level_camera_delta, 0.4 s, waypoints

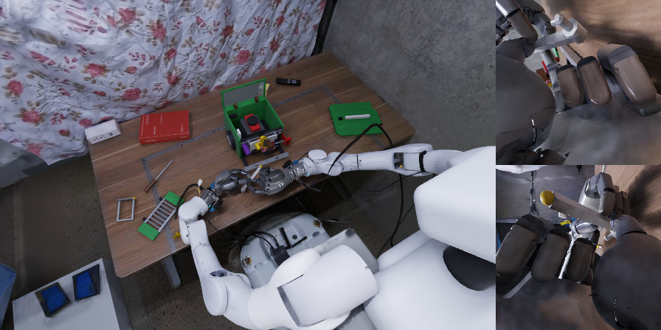R 8 889 446, -90 22 38, 44 57 70, 23, tips -61 -145 231, -61 -177 229, -25 -142 141, -5 -144 132, 11 -151 128. L 8 879 460, 100 4 -6, 2 62 79, 9, tips -65 154 212, -66 175 216, -35 149 126, -22 154 116, -3 163 109. Camera 963, 0 86 51, 100 0 0

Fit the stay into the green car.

R495501502500500500499t500499500l500500500 L499499503501500501491t500500500i500500500
